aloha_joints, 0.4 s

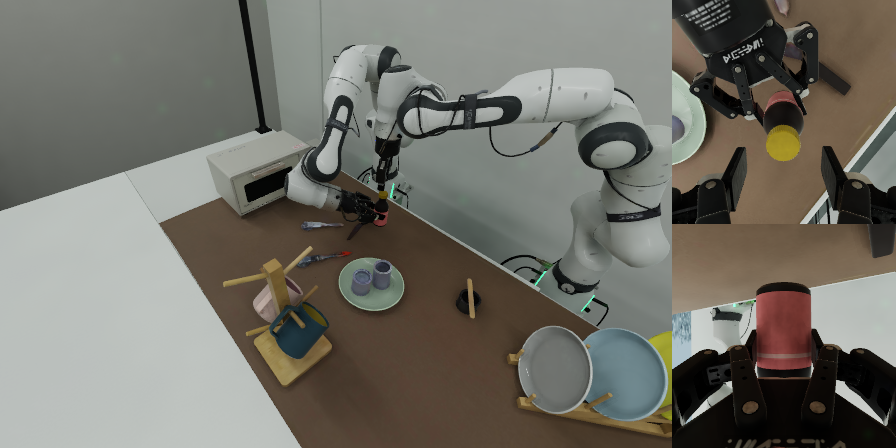R joints -6 17 18 -122 40 86 34, 328 -146 106, -74 54 -41, -59 -81 1, 50. L joints -39 18 -30 -86 10 103 -7, 329 -151 227, 0 0 -100, -87 -50 0, 57. Camera 993 370 787, -49 -56 -66, -75 66 0
[-0.689, 0.315, -0.531, -1.504, 0.182, 1.792, -0.114, 0.65, -0.101, 0.290, 0.313, -2.123, 0.701, 1.506, 0.586, 0.57]

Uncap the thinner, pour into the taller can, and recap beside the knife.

[-0.689, 0.306, -0.528, -1.517, 0.181, 1.792, -0.115, 0.66, -0.102, 0.290, 0.314, -2.123, 0.701, 1.506, 0.586, 0.11]
